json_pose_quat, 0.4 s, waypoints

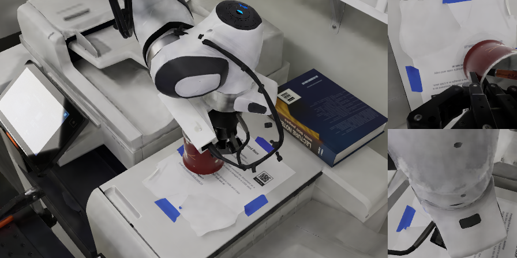R 521 -85 104, 3 12 -99, 24 96 13, 6. Camera 26 -515 832, 50 49 -71, 70 -71 0
{"arm": {"position": [0.521, -0.085, 0.104], "rotation": [0.010, 0.120, 0.991, 0.063], "gripper": 0.006}}

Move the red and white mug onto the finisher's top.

{"arm": {"position": [0.426, -0.139, 0.112], "rotation": [0.007, 0.122, 0.991, 0.060], "gripper": 0.000}}
